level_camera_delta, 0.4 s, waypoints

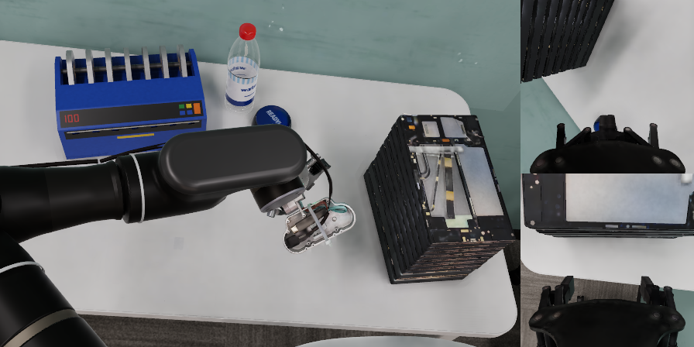R 576 710 462, -21 97 7, -12 -9 99, 70. L 175 726 442, 38 82 43, -64 57 -52, 0. Camera 932, 11 84 53, 99 -13 0

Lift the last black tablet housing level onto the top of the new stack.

done
